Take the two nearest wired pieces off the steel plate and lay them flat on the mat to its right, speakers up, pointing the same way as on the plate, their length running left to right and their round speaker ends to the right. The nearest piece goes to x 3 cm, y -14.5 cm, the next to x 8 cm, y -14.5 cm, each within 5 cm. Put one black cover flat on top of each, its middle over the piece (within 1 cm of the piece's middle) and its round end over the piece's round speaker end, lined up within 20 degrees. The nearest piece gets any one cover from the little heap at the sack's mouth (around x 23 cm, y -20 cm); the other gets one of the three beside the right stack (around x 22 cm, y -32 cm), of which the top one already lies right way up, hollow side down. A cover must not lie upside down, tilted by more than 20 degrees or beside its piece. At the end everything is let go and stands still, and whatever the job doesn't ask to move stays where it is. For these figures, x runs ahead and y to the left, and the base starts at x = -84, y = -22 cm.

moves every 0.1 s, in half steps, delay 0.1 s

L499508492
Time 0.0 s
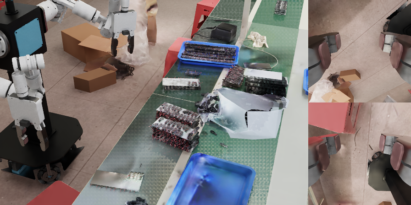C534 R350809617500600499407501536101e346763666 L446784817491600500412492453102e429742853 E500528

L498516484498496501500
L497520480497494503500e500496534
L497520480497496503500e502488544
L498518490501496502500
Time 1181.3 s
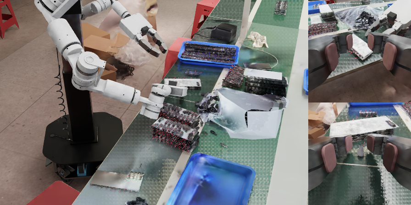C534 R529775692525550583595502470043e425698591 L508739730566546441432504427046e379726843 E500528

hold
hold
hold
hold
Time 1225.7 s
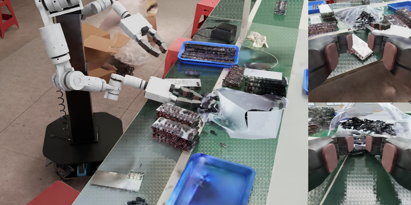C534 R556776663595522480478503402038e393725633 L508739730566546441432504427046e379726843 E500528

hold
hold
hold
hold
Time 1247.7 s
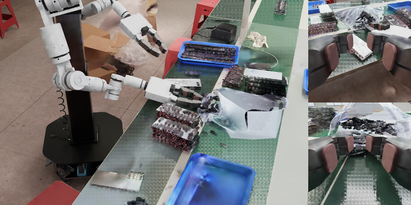C534 R556776663595522480478504402038e393725633 L508739730566546441432504427045e379726843 E500528

hold
hold
hold
hold
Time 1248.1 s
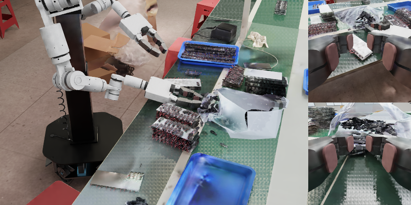C534 R556776663595522480478504402038e393725633 L508739730566546441432504427046e379726843 E500528

hold
hold
hold
hold
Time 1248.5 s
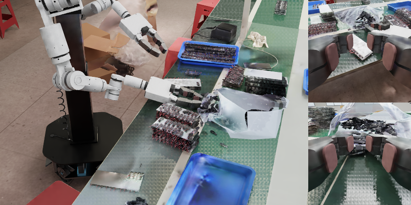C534 R556776663595522480478504402038e393725633 L508739730566546441432504427046e379726843 E500528

hold
hold
hold
hold
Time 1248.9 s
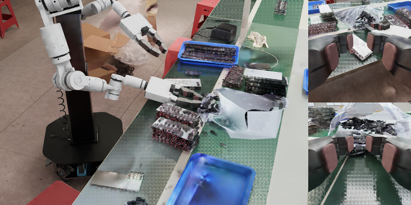C534 R556776663595522480478504402038e393725633 L508739730566546441432504427046e379726843 E500528

hold
hold
hold
hold
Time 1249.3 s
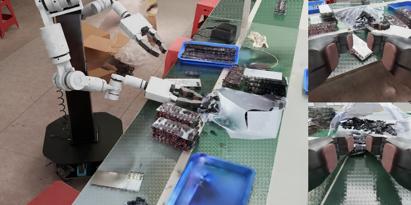C534 R556776663595522480478504402038e393725633 L508739730566546441432504427046e379726843 E500528

hold
hold
hold
hold
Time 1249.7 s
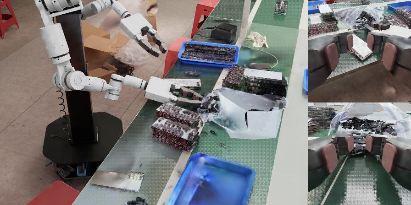C534 R556776663595522480478504402038e393725633 L508739730566546441432504427045e379726843 E500528

hold
hold
hold
hold
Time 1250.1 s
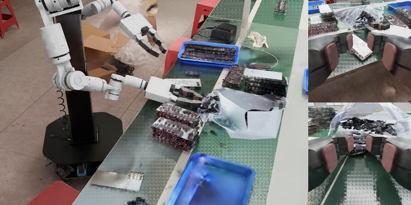C534 R556776663595522480478504402038e393725633 L508739730566546441432504427047e379726843 E500528

hold
hold
hold
hold
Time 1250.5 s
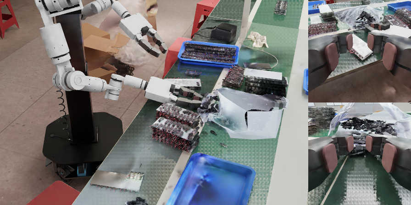C534 R556776663595522480478504402038e393725633 L508739730566546441432504427047e379726843 E500528

hold
hold
hold
hold
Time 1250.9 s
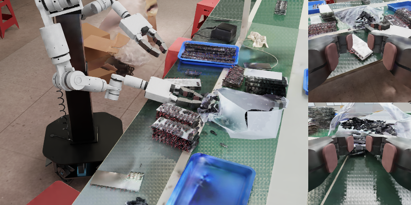C534 R556776663595522480478504402038e393725633 L508739730566546441432504427048e379726843 E500528

hold
hold
hold
hold
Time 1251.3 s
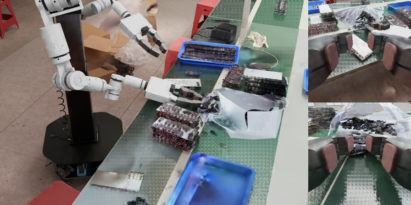C534 R556776663595522480478504402038e393725633 L508739730566546441432504427048e379726843 E500528

hold
hold
hold
hold
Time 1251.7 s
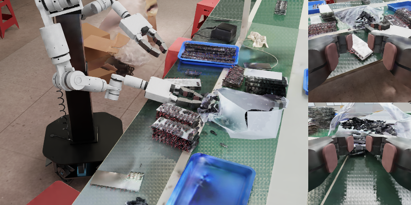C534 R556776663595522480478504402038e393725633 L508739730566546441432504427048e379726843 E500528

hold
hold
hold
hold
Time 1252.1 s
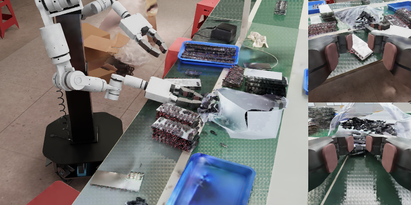C534 R556776663595522480478504402038e393725633 L508739730566546441432504427047e379726843 E500528

hold
hold
hold
hold
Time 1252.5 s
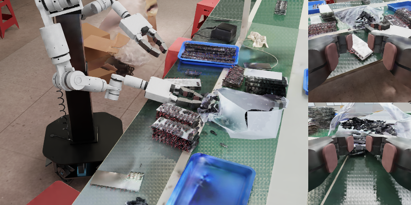C534 R556776663595522480478504402038e393725633 L508739730566546441432504427047e379726843 E500528

hold
hold
hold
hold
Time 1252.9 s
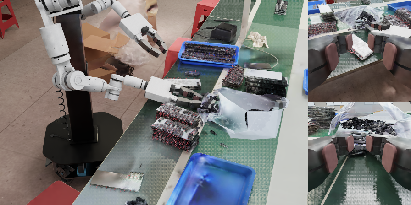C534 R556776663595522480478504402038e393725633 L508739730566546441432504427047e379726843 E500528

hold
hold
hold
hold
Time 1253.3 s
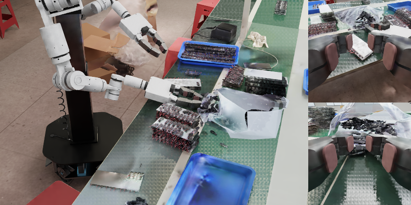C534 R556776663595522480478504402038e393725633 L508739730566546441432504427047e379726843 E500528

hold
hold
hold
hold
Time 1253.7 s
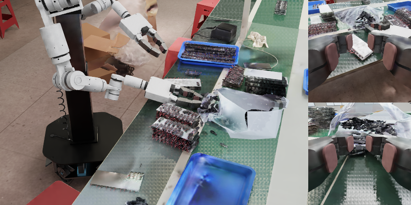C534 R556776663595522480478504402038e393725633 L508739730566546441432504427046e379726843 E500528

hold
hold
hold
hold
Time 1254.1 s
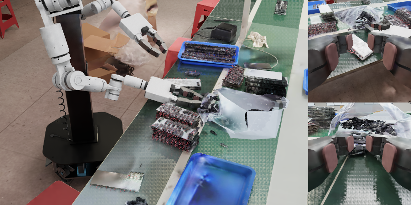C534 R556776663595522480478504402038e393725633 L508739730566546441432504427046e379726843 E500528

hold
hold
hold
hold
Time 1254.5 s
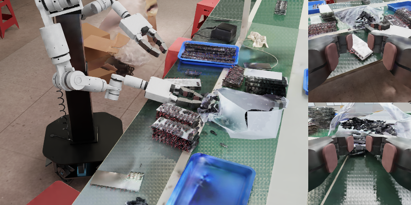C534 R556776663595522480478504402038e393725633 L508739730566546441432504427046e379726843 E500528

hold
hold
hold
hold
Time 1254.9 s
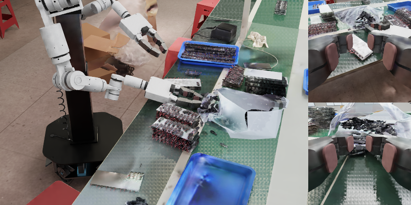C534 R556776663595522480478504402038e393725633 L508739730566546441432504427046e379726843 E500528

hold
hold
hold
hold
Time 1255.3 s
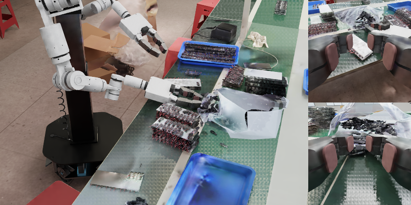C534 R556776663595522480478504402038e393725633 L508739730566546441432504427045e379726843 E500528

hold
hold
hold
hold
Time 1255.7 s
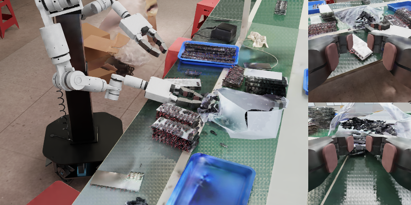C534 R556776663595522480478504402038e393725633 L508739730566546441432504427045e379726843 E500528

hold
hold
hold
hold
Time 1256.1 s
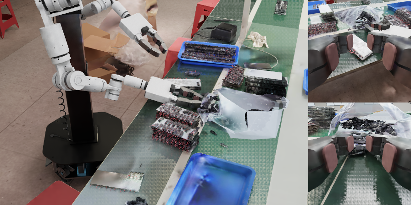C534 R556776663595522480478504402038e393725633 L508739730566546441432504427045e379726843 E500528

hold
hold
hold
hold
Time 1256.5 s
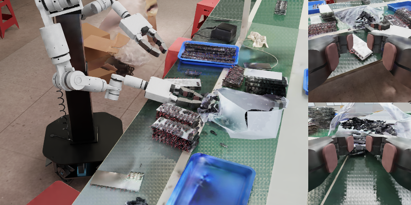C534 R556776663595522480478504402038e393725633 L508739730566546441432504427044e379726843 E500528

hold
hold
hold
hold
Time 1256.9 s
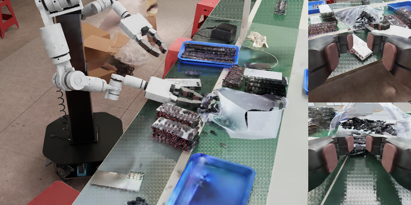C534 R556776663595522480478504402038e393725633 L508739730566546441432504427046e379726843 E500528

hold
hold
hold
hold
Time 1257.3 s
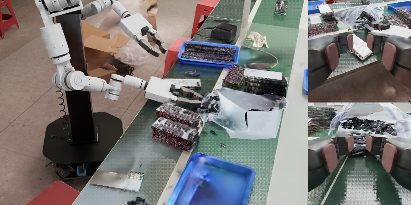C534 R556776663595522480478504402038e393725633 L508739730566546441432504427046e379726843 E500528

hold
hold
hold
hold
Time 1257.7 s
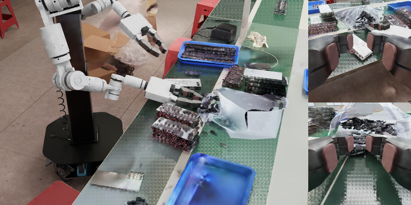C534 R556776663595522480478504402038e393725633 L508739730566546441432504427046e379726843 E500528

hold
hold
hold
hold
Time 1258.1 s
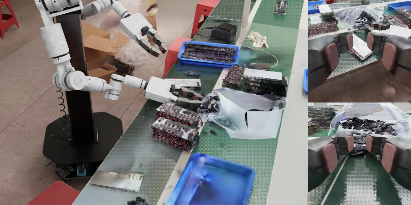C534 R556776663595522480478504402038e393725633 L508739730566546441432504427046e379726843 E500528

hold
hold
hold
hold
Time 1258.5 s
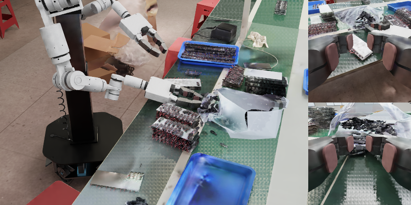C534 R556776663595522480478504402038e393725633 L508739730566546441432504427046e379726843 E500528

hold
hold
hold
hold
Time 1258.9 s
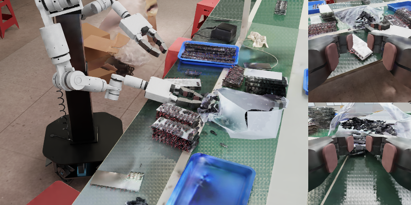C534 R556776663595522480478504402038e393725633 L508739730566546441432504427047e379726843 E500528

hold
hold
hold
hold
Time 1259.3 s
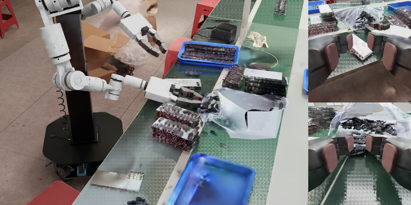C534 R556776663595522480478504402038e393725633 L508739730566546441432504427047e379726843 E500528

hold
hold
hold
hold
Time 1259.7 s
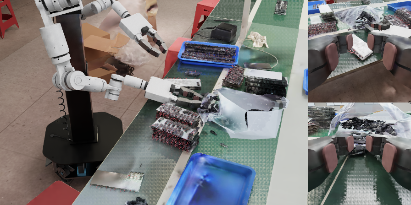C534 R556776663595522480478504402038e393725633 L508739730566546441432504427047e379726843 E500528

hold
hold
hold
hold
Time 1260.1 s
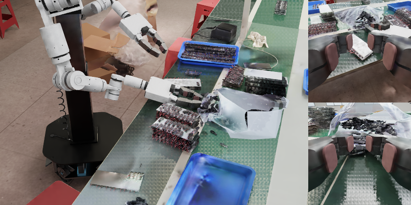C534 R556776663595522480478504402038e393725633 L508739730566546441432504427048e379726843 E500528

hold
hold
hold
hold
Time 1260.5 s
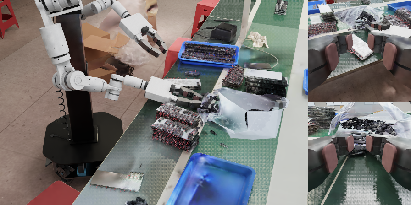C534 R556776663595522480478504402038e393725633 L508739730566546441432504427048e379726843 E500528

hold
hold
hold
hold
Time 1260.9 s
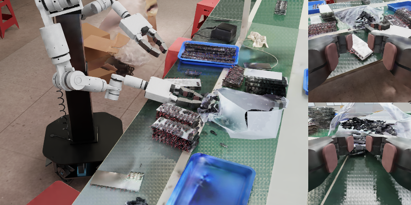C534 R556776663595522480478504402038e393725633 L508739730566546441432504427048e379726843 E500528

hold
hold
hold
hold
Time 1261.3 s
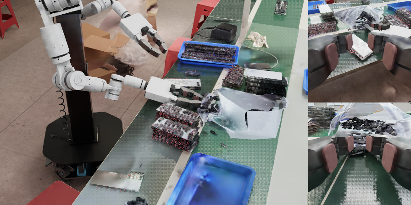C534 R556776663595522480478504402038e393725633 L508739730566546441432504427048e379726843 E500528

hold
hold
hold
hold
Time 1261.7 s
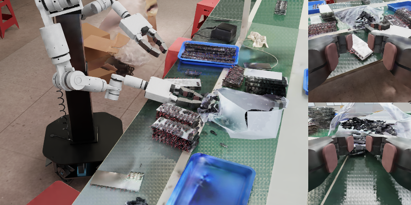C534 R556776663595522480478504402038e393725633 L508739730566546441432504427047e379726843 E500528

hold
hold
hold
hold
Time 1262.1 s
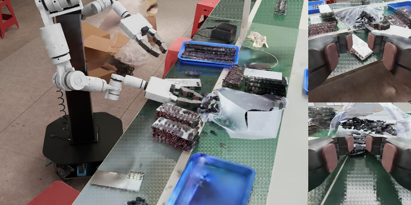C534 R556776663595522480478504402038e393725633 L508739730566546441432504427048e379726843 E500528

hold
hold
hold
hold
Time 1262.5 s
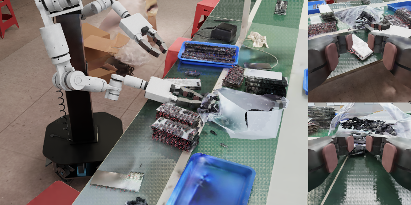C534 R556776663595522480478504402038e393725633 L508739730566546441432504427048e379726843 E500528

hold
hold
hold
hold
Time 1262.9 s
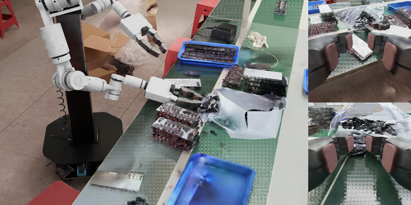C534 R556776663595522480478504402038e393725633 L508739730566546441432504427047e379726843 E500528

hold
hold
hold
hold
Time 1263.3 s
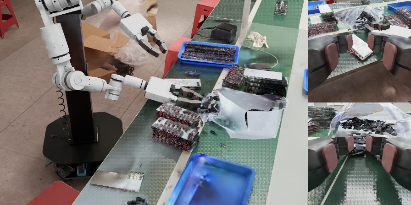C534 R556776663595522480478504402038e393725633 L508739730566546441432504427046e379726843 E500528

hold
hold
hold
hold
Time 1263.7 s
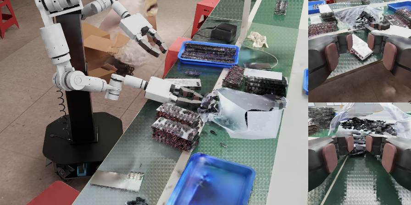C534 R556776663595522480478504402038e393725633 L508739730566546441432504427046e379726843 E500528

hold
hold
hold
hold
